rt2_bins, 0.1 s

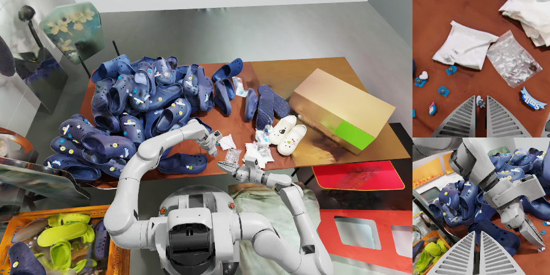R 379 -145 225, 51 82 -28, 71 -58 -41, 7. L 554 -143 43, 17 -28 -94, -85 -52 1, 16. Camera -146 -40 1298, 55 -4 -84, -7 -100 -1

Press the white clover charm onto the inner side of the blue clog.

0 128 128 128 128 128 128 241 127 128 127 128 128 128 223
